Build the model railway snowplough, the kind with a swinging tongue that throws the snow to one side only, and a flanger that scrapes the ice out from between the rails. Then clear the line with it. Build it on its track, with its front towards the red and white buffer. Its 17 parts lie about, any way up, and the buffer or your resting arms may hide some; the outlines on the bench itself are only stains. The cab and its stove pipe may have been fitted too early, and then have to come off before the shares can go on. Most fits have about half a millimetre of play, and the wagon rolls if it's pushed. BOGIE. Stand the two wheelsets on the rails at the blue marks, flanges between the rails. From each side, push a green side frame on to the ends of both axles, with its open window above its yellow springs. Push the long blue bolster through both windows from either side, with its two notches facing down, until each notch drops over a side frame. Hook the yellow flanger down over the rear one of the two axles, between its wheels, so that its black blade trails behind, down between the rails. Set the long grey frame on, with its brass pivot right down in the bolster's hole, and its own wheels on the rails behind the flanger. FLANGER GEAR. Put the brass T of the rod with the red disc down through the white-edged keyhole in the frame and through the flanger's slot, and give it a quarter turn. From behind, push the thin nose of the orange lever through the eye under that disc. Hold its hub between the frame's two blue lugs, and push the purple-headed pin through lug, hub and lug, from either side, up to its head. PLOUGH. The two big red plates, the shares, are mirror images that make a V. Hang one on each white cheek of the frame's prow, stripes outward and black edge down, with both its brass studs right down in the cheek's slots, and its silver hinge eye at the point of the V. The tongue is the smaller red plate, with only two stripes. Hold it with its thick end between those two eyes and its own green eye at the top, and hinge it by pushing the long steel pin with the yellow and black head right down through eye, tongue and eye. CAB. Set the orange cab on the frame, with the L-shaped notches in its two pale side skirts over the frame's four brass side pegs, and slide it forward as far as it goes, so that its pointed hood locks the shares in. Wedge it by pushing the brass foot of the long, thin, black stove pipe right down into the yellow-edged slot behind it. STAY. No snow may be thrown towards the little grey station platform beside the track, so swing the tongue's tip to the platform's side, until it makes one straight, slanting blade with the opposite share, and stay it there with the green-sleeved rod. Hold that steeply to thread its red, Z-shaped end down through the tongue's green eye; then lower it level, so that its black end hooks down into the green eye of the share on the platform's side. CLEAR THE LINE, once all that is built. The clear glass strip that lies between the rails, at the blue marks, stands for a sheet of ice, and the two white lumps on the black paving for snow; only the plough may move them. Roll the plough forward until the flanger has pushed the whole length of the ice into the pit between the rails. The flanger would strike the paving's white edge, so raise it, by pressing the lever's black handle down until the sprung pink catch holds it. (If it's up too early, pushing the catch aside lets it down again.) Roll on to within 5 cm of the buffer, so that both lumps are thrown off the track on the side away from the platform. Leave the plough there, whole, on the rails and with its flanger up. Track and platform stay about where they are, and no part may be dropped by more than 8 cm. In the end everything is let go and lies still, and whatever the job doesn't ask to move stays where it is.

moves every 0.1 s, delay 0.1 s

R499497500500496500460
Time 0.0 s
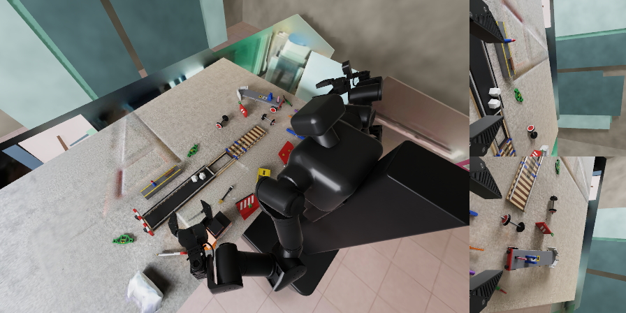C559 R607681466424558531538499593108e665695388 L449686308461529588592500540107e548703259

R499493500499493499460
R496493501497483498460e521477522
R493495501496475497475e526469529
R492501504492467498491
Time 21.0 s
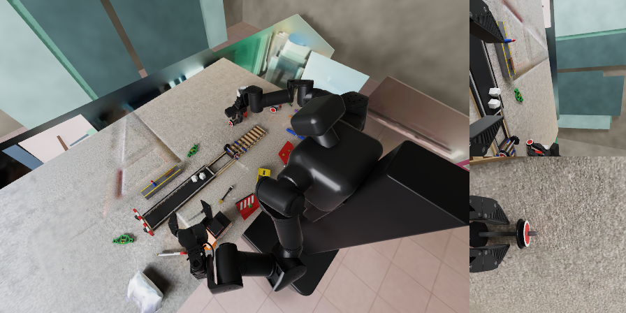C559 R499744473483597520438474574028e591665445 L449686308461529588592500540107e548703259

R500501500500500500477
R500500500500500500492
R500500500500500500492
R500501500500500500492
R500495500
R500490500
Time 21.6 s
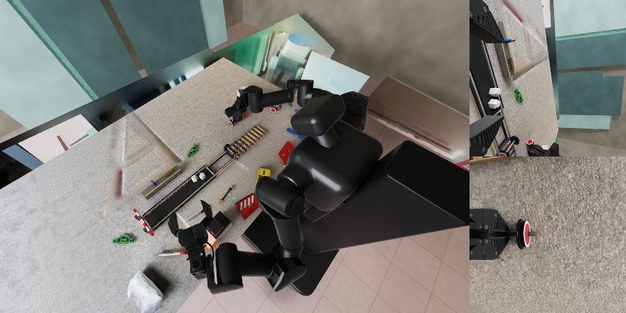C559 R499744473483597520438474574008e591665445 L449686308461529588592500540107e548703259

R501475497500496500492
R502464495500493499492
R502461478501477497492
R503464461501462495492
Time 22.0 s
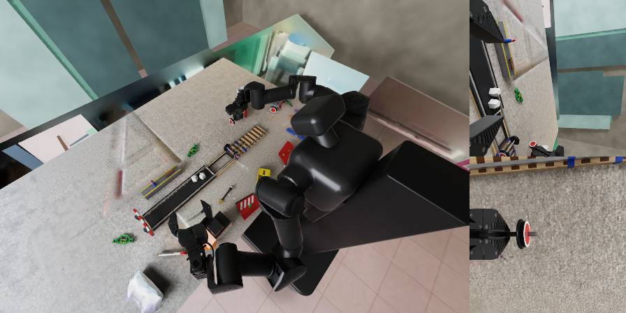C559 R500735468483597516429477567008e593659448 L449686308461529588592500540107e548703259

R508474453501456493492
R508482453502454493492
R509490450502453492492e501495502
R508494451501454492492e491500498
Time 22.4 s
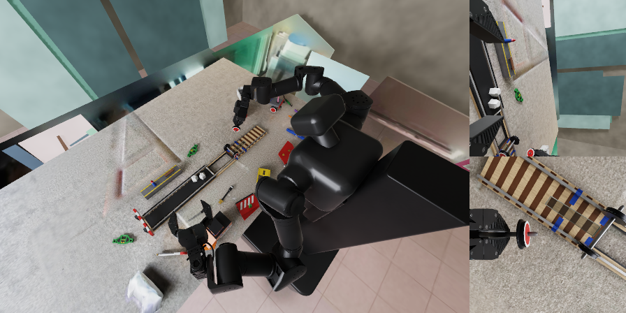C559 R502726446487599506401486508008e598651451 L449686308461529588592500540107e548703259

R505502449500455493492
R505506451500456493492
R505511461501465494492
R503514470501472495492
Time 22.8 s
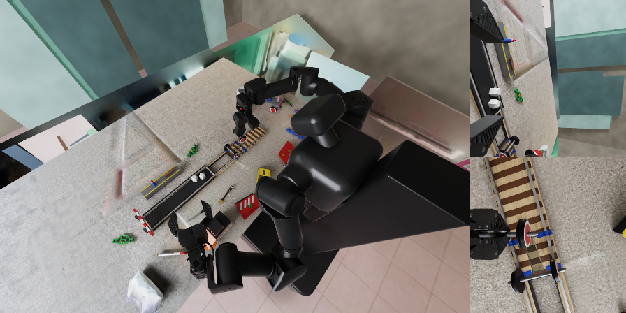C559 R505728425496600499416496445008e591651449 L449686308461529588592500540107e548703259

R502514484501484497492
R499512495501494499492
R500507500
R500503500
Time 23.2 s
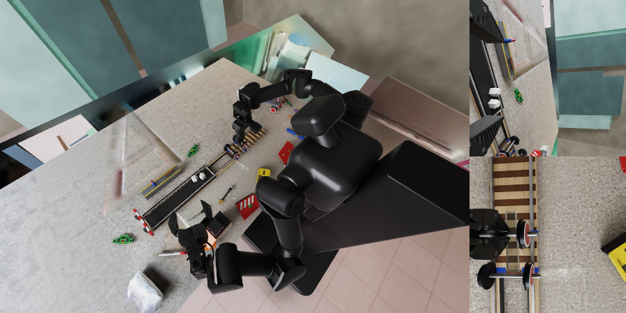C559 R506733418500600499429499429008e584652446 L449686308461529588592500540107e548703259

hold
hold
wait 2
R500503501
R500506501
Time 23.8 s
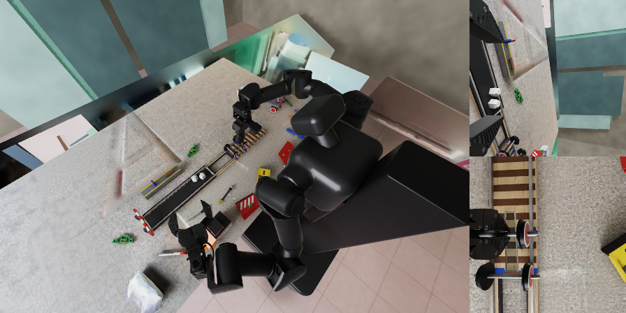C559 R506734418500600500430499429008e584652446 L449686308461529588592500540107e548703259

R501510500
R500512500
R501511500
R501509500
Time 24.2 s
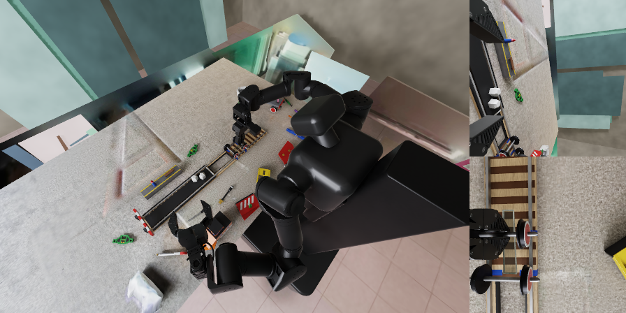C559 R506737419499600500430499429008e584654445 L449686308461529588592500540107e548703259

R500505500
hold
hold
hold
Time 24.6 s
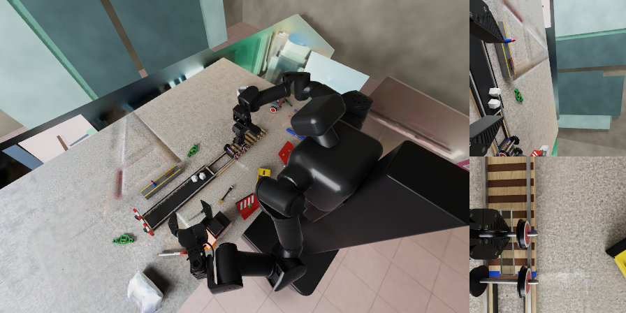C559 R506739418500600500430499429008e584654445 L449686308461529588592500540107e548703259

R500500500500500500514
R500500500500500500514
R500500501500500500512
R500500501500500500505
hold
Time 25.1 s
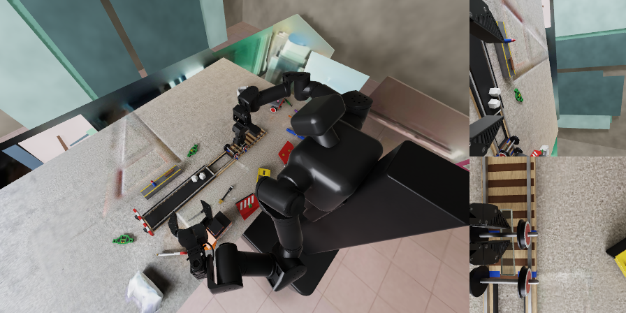C559 R506739419500600500430499429020e584654445 L449686308461529588592500540107e548703259

hold
hold
R500494500 L500501504498502502500
R500489500 L500501508496505505500
R500477501 L500507520490511511500
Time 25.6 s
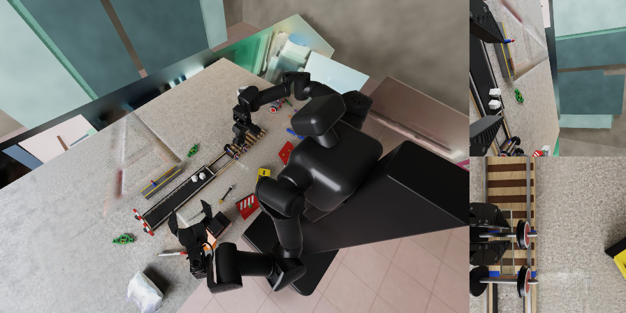C559 R506738418500600499430499428021e584654445 L449686309462529588592503539107e547703258

R500469502 L499514530486515516500e486490481
R498473502 L499522545481521521500e476487477
R499481502 L498530552476525525500
R500490502 L499531560474527528500
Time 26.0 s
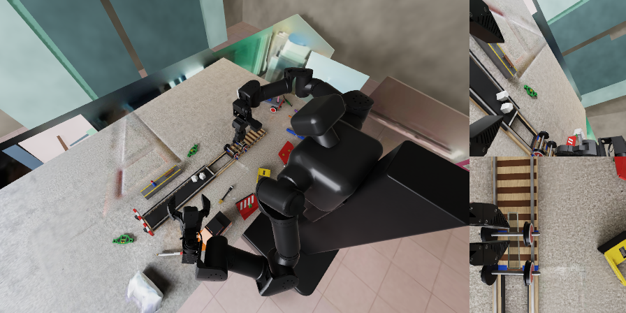C559 R506728418500600499430499428021e584650446 L447692323473542587592537511107e538699251

R499495502 L498533562474526529500
R500498502 L498532564474526529500
L497532564473525528500
Re500491502 L497531563473525528500
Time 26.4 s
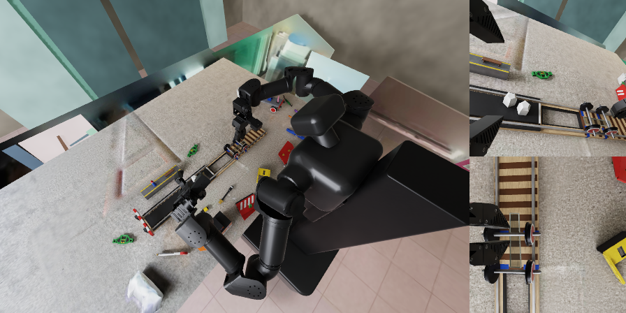C559 R506727418500600499430499428021e585649447 L444706348478565573563566459107e514690247

Re499489502 L498530563473524528500
R500500502 L499526555477520522500
R501501500 L500517532485513513500
R501501499 L495517530486511514500
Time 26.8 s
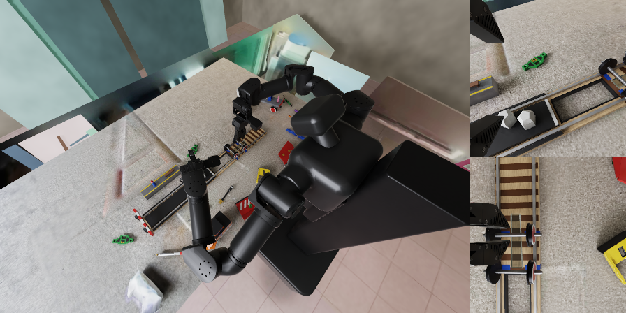C559 R506726419500600500430499429021e584647447 L442717370472579555521561423107e483675256

L496512525489509512500
L497515541485514515500
L488524554477519524500
L491526564476521524500
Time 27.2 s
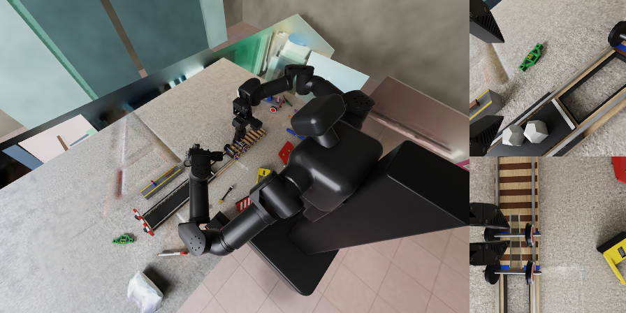C559 R506727419500600500430499429021e584647447 L439725383460582541493542410107e476679275

Re499493501 L488525560477519522500
Re499493501 L487523547481515518500
L488521535486511513500
L488515520492506507500
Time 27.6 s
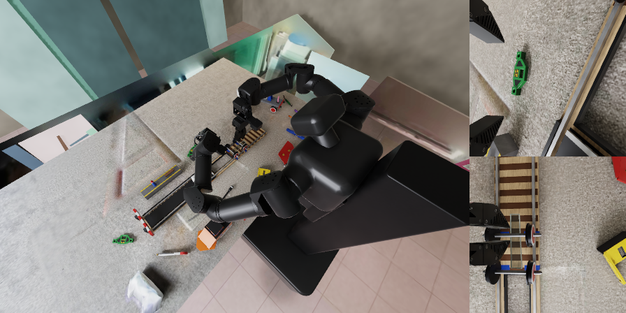C559 R506727419499600500430499429021e584645447 L435735406445578529461507408107e473683306

L492511511496503503500
L495505503
L500502501
hold
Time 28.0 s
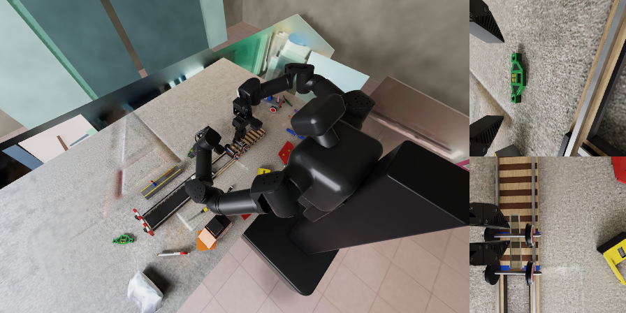C559 R506727419500600500430500429021e584645447 L432739410442577527458500409107e474682313

hold
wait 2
L497503502
L494507504
L490514507
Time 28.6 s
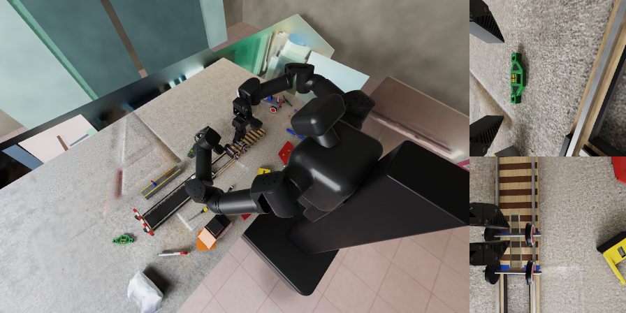C559 R506727419500600500430499429021e584645447 L431740410442577528457500410107e474682314

L486520509
L487518506
L490514503
L492510503
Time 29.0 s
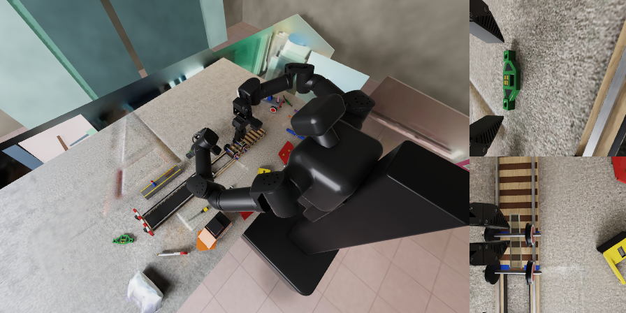C559 R506727419500600500430499429021e584645447 L426747413442577528457500410107e476682318

L493509503
L496505502
hold
hold
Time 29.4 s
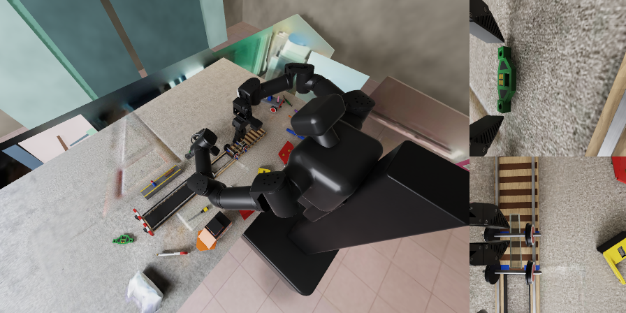C559 R506727419500600500430499429021e584645447 L424750414442577527457500410107e476681320

hold
L500499500500501500460
L500500500500501500460
L499500500500500500460
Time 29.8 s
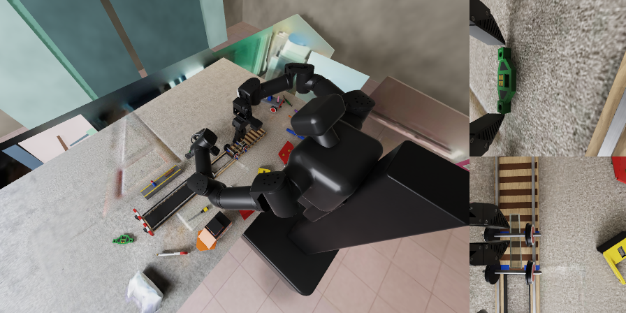C559 R506727419500600500430499429021e584645447 L424750414442577528457500410100e476681320

L499500500500500500460
L500500500500500500460
L500500500500500500460
hold
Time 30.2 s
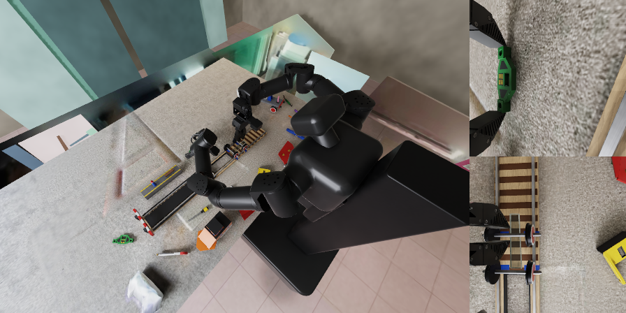C559 R506727419500600500430499429021e584645447 L424750414442577528457500410097e476681320

R500495501 L500494500
R500491502 L500488500
R505486512501503500500 L496473502501500499490
R510482522501506500500 L492462504502500498490
R515487535500509500500 L492447496509502489490
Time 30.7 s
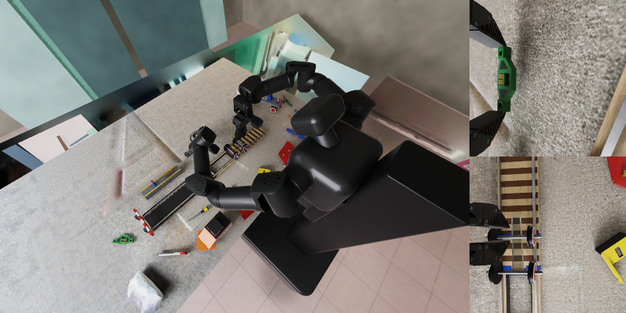C559 R508723421500600500428500430021e586644448 L424743415444578528456501410097e474679318

R518494543500511501500 L495439485516504480490
R519501541501511500500 L496443467524501471490
R515503534500509500500 L509455458529500463490
R510503522500506500500 L511471449529496462490
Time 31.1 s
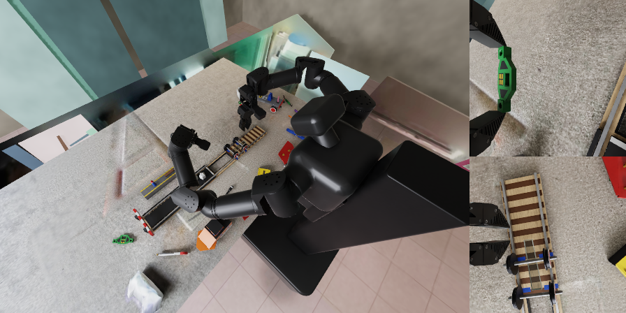C559 R514721436499600500419499441021e596642452 L426721407477581553460542419097e468673302

R508504516500504500500 L515478452530493462490
R504503507 L520486456529490462490
R503502504 L520490458527487461490
R502502502 L525493463526484461490
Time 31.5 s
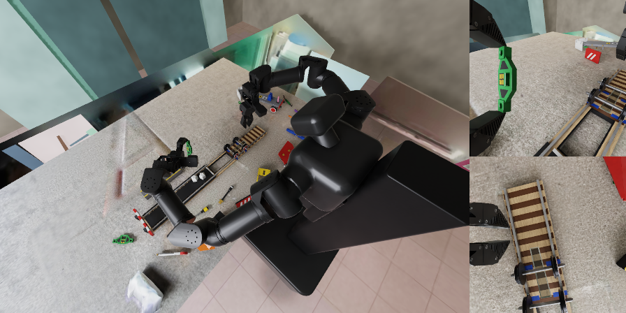C559 R516721440499600500417499445021e599642453 L434708390509550586506586449097e472674275

R502502502 L527495466524481462490
R502502502 L533497472521479462490
L536498477519478461490
L542498484517476461490
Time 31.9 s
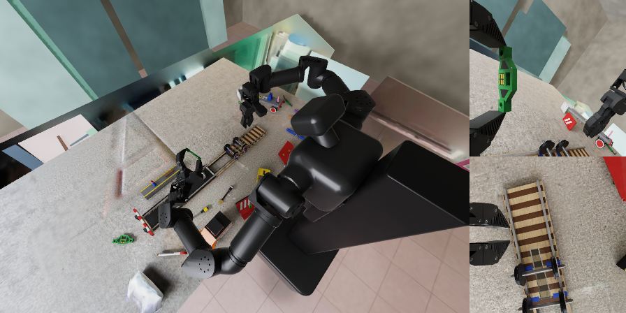C559 R516722441499600500417499445021e599642453 L444701379498510599564576494097e489678253

L543498489515474460490
L550497498511473460490
L554498505507473459490
Re498494500 L563503517501476461490
